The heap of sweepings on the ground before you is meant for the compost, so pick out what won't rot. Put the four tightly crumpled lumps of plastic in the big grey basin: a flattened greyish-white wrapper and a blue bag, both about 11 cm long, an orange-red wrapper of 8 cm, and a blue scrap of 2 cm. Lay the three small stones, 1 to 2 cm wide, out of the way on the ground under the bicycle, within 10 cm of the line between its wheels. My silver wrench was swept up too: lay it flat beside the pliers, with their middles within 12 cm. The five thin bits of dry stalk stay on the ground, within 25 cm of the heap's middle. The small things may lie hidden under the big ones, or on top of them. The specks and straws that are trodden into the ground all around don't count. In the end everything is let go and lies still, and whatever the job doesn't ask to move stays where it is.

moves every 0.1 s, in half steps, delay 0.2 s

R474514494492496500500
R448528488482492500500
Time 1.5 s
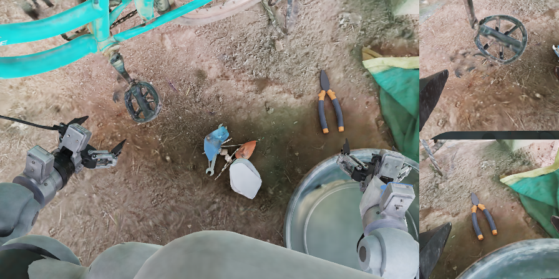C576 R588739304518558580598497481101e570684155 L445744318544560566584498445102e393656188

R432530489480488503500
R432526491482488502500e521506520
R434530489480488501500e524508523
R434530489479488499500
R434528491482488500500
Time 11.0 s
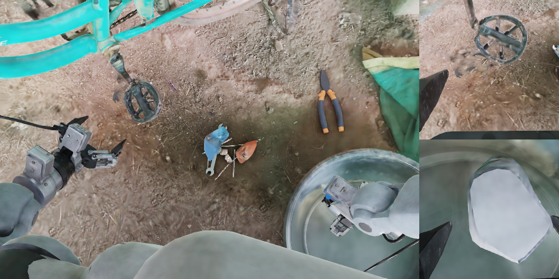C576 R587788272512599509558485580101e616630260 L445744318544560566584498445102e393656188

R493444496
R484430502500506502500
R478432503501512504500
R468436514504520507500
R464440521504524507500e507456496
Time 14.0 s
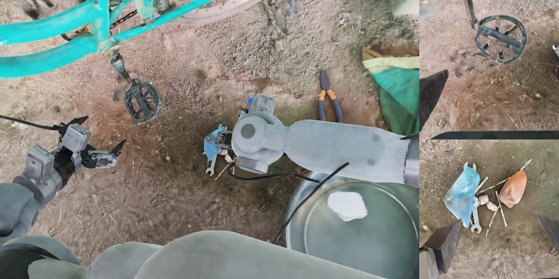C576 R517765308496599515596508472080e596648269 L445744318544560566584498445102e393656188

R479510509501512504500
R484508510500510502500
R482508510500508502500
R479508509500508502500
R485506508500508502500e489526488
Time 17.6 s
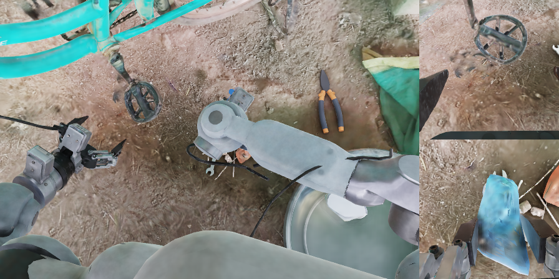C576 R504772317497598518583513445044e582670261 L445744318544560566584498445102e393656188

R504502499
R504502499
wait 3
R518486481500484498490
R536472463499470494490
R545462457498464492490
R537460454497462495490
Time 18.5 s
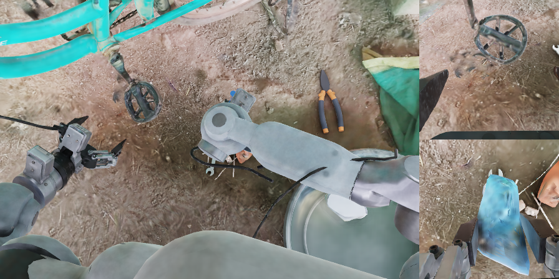C576 R509770313497598517588510453044e586668260 L445744318544560566584498445102e393656188

R539460454496462493490e555472487
R541460455498462492490e552472484
R535460455499462494490
R539460456499462494490
R539462454497462495490
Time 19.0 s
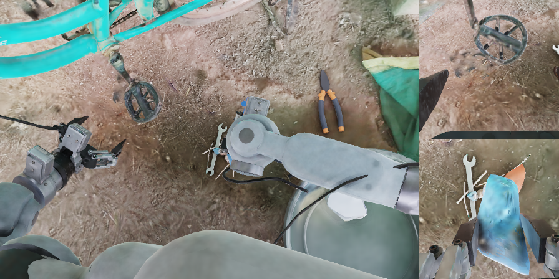C576 R520761302499599514599503485044e600660258 L445744318544560566584498445102e393656188

R540464454496462493490
R540466454498462492490
R542468451499462494490
R543474449497464495490
R545478448496464493490
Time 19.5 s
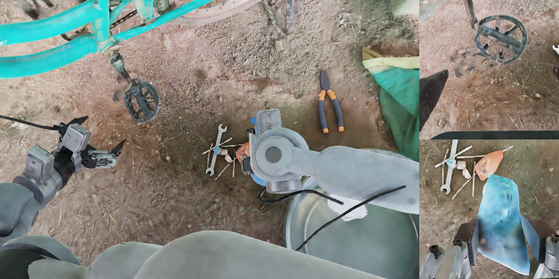C576 R532753291501599511598497518044e612649255 L445744318544560566584498445102e393656188

R545484448498462492490
R545488446496462493490e530438497
R546494444496464493490e525432502
R552494449498462492490
R552498443496462493490
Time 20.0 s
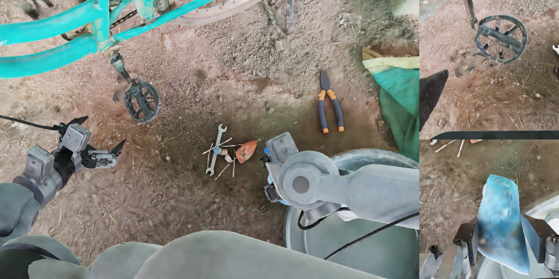C576 R542750280504599510589492546044e620639251 L445744318544560566584498445102e393656188

R548498442494464493490e519446493
R548498443494464493490e511440504
R551496447496462491490
R552498443496464491490
R550500441496464493490
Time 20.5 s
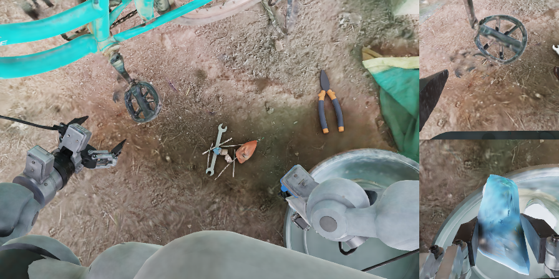C576 R555750267508599510568488573044e625626250 L445744318544560566584498445102e393656188

R552508443496464493490e492446518
R552514443494464491490e484454528
R549522447496472493490
R548530450497482495490
R542542451497492497490e481502525
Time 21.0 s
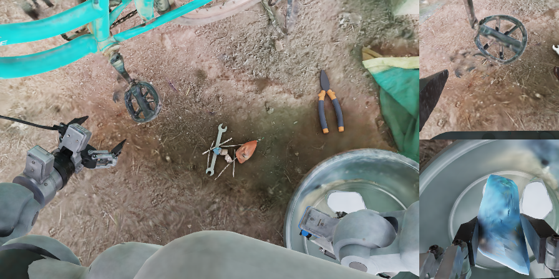C576 R568752255511599511541486590044e624615252 L445744318544560566584498445102e393656188

R539550456e475510535
R539556464
R535560467
R530564472e480542519
R529564473e476544522
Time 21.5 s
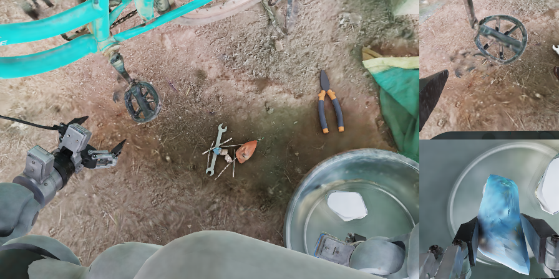C576 R577763245512599510535486593044e621618256 L445744318544560566584498445102e393656188

R529562477
R526560478
R517556486
R512552489
R505530497500500500522
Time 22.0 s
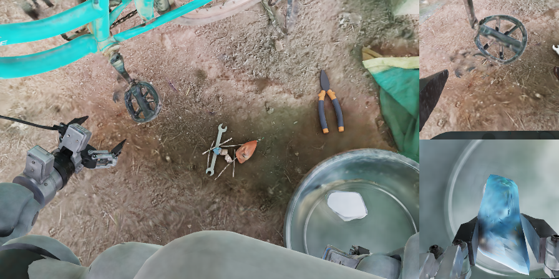C576 R583778238512599510535486593044e618629258 L445744318544560566584498445102e393656188

R502510501500500500522
R499500504500500500520
R499500502500500500507
R499500504
hold
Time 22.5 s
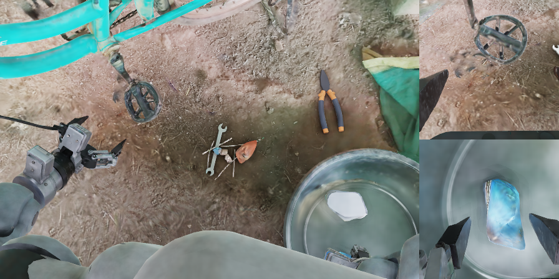C576 R584784237513599510535486593065e617634257 L445744318544560566584498445102e393656188

hold
hold
R496472499
R491442498
R479434509501510504500
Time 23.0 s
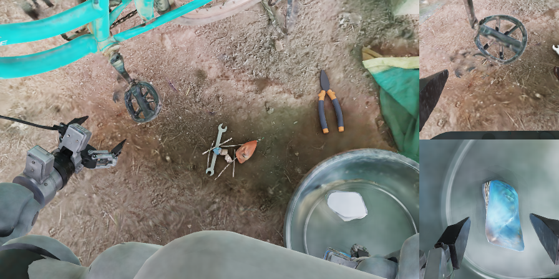C576 R584783238513599510535486593065e617633257 L445744318544560566584498445102e393656188

R472442519501520506500
R462452540502528508500
R458460549502534508500e511468493
R457464555504536509500e509474494
R457464555504534509500
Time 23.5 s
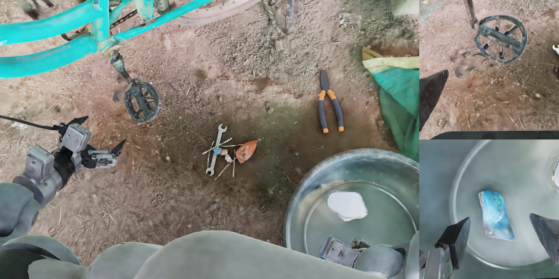C576 R578769244511599508553488584065e622622255 L445744318544560566584498445102e393656188

R457464555504534509500
R458464557506536509500
R458468557504536507500
R456470556504534507500
R455476562506534509500
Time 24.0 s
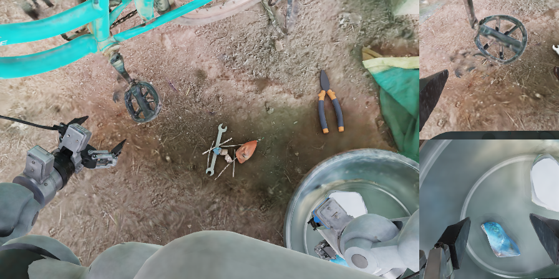C576 R569761255507599508576490565065e623619253 L445744318544560566584498445102e393656188

R456480558504536509500
R458486557504536507500
R454488560504534507500
R452494558504534507500
R454498560504536507500e491540504
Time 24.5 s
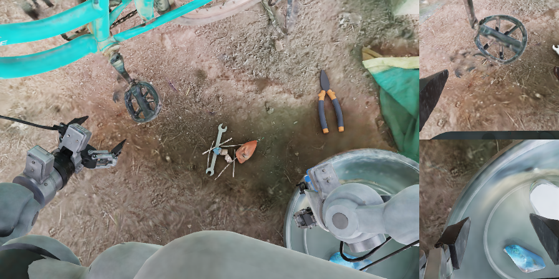C576 R558756268503600509593494537065e623621253 L445744318544560566584498445102e393656188

R454502558504536507500e490544502
R454506558504536509500
R454512558504534509500
R458516557502536508500
R459524555501536506500
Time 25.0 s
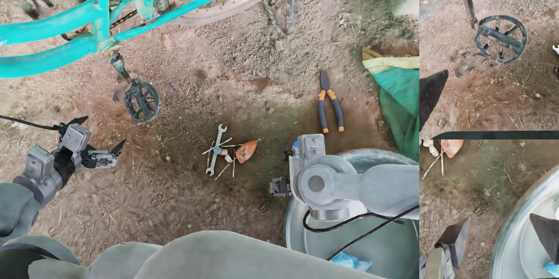C576 R546756283498599511600501506065e619630256 L445744318544560566584498445102e393656188

R461528554504536507500
R462536550502536508500e472564502
R464542547502536508500e469566499
R469542542501534506500
R475538533501528506500
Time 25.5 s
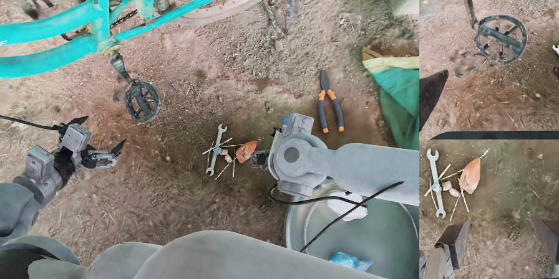C576 R534763297495599515595509471065e611643259 L445744318544560566584498445102e393656188

R480530527501524504500
R491518514500514502500
R493514512500510502500
R493516512500512502500
R488516511500512502500
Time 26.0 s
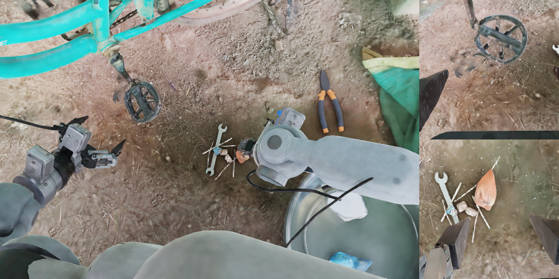C576 R529769303495599516589512455065e606652260 L445744318544560566584498445102e393656188

R490514509500510502500
R492512508500508502500e492522492
R494512508500508502500e493522489
R494512508500508502500
R494510508500508502500
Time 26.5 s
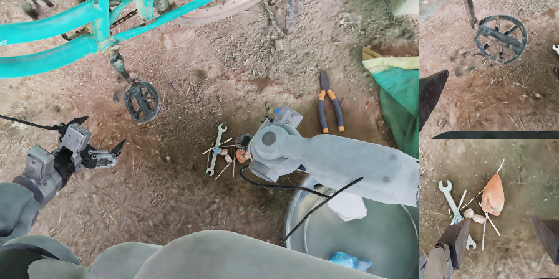C576 R526772306494598518584514448065e603655259 L445744318544560566584498445102e393656188

R495506503
R498504500
hold
hold
hold
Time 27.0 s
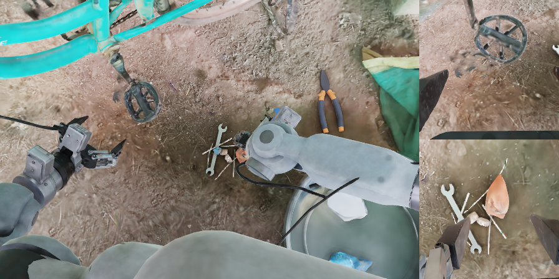C576 R526774307494598518582515445065e602658259 L445744318544560566584498445102e393656188

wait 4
R499528504
R496554509
R500568508
R505566511
R505562513e468542487
R505562511e467544483
R503540503500502498460
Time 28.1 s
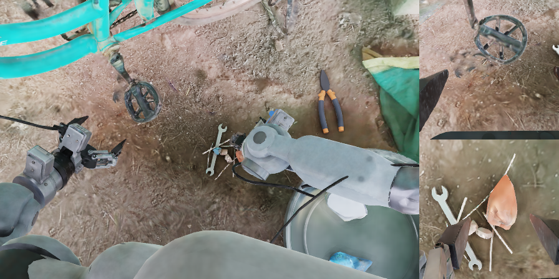C576 R524788310494598518583515446065e595664258 L445744318544560566584498445102e393656188

R504514501500500498460
R503500503500500500460
R502498501500500500464
R503498503500500500467
R502500501500500498467
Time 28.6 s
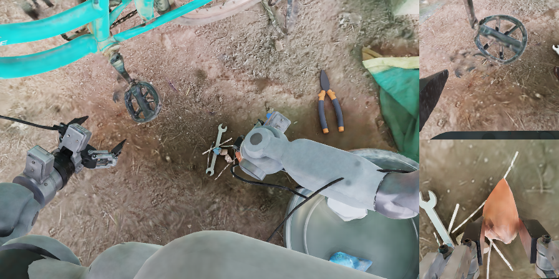C576 R524793310494598518582515445034e592668257 L445744318544560566584498445102e393656188

R502500501500500500467
R500476502
R502452500
R499414502
R494392501
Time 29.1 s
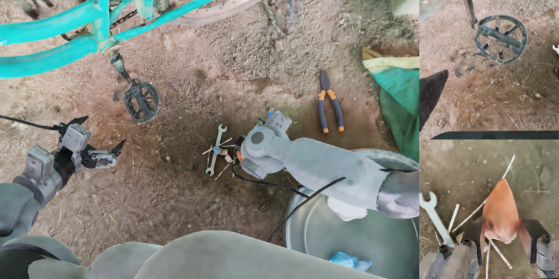C576 R525790310494598518582514445034e594667257 L445744318544560566584498445102e393656188

R491426504e527486492
R490472502e507506488
R495502489
R501502494
hold
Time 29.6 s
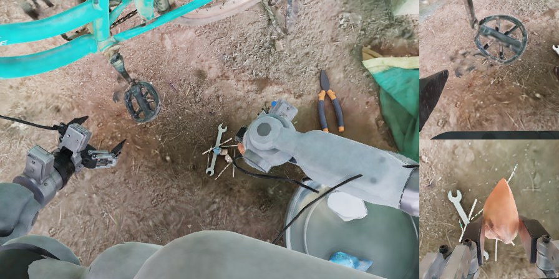C576 R524775311494598518582515445034e600662256 L445744318544560566584498445102e393656188

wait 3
R518482490497488495490
R539464481493478489490
R549452482495474489490
R547452481495474489490
R548456476493474489490
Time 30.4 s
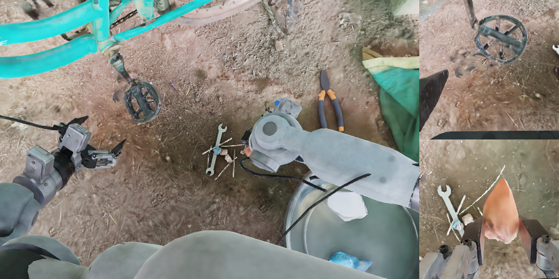C576 R531769307497599514589509455034e604657256 L445744318544560566584498445102e393656188

R546454479493474489490e531466493
R552458476493474487490e532470486
R548462476495474489490
R552466476495474489490
R557472472493474489490
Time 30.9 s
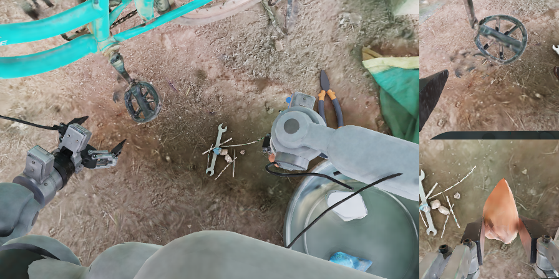C576 R542760302505600508597497475034e612649255 L445744318544560566584498445102e393656188

R559480472493472489490
R561486471493474489490
R560492467493474489490
R561494469493474489490
R562498467493474487490
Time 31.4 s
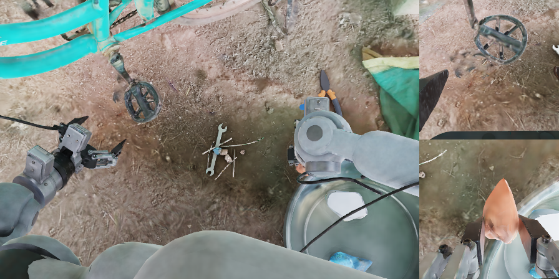C576 R559755294514599504599486501034e620640251 L445744318544560566584498445102e393656188

R563498469493474487490
R560500467493474489490
R563500469493474489490
R562500467491474490490e511450504
R562498467491476490490e507444511
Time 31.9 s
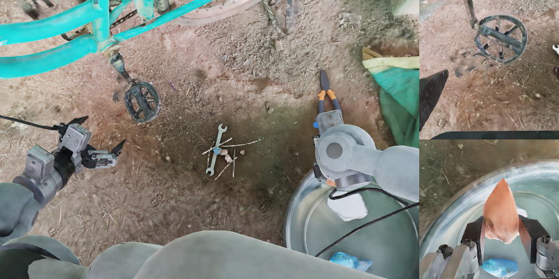C576 R575754286523597503594477526034e625633247 L445744318544560566584498445102e393656187

R567498472493474487490 L524510488490490500493
R564504466493474487490 L550520476482478500493
R562514465493474487490 L576518474479474497487
R558518466491474490490e495468515 L575516478479476497491
R558526468494484493490e494470518 L574516483481476498487
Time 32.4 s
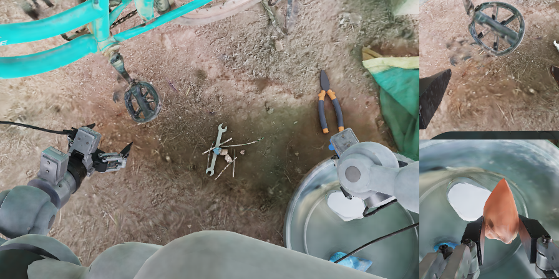C576 R589755280532595503584470546034e627625246 L450748315536567565589495455095e398659185

R558532474499492494490 L574518483481476498491
R554544475 L576520484479474497487e559556513
R547552474 L573520489479474497491e559558523
R542556478e484506526 L576524490479476499487
R540560478e476506538 L576526492479476497491
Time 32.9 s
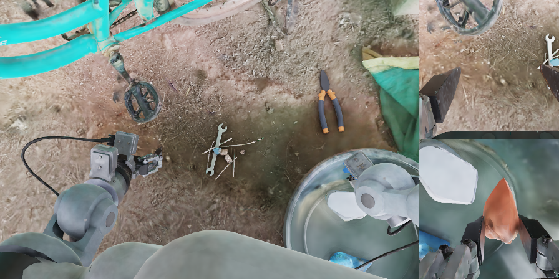C576 R602764273535593504577468556034e627623247 L466756309520581556598488482076e415674186

R540558487 L575530495479476499487e519556574
R541560484 L569532496478478501491e541558569
R533558484 L571534498477478499487
R528556487e477530524 L570534500479476499491
R521552491e472528529 L570536500477474499487e601542546
